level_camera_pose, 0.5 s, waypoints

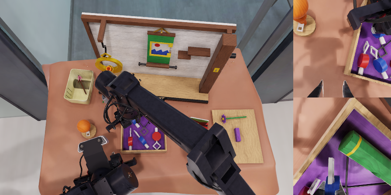R -52 763 223, 3 100 -1, 78 -2 63, 14. L -114 716 96, -5 79 61, 94 -16 29, 21. Camera 813, -1 93 37, 100 1 0
R487691306503600499578498563014 L471679274495579561594484529021

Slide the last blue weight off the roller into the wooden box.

R487695306503600499578498563000 L471679274495579561594484529020
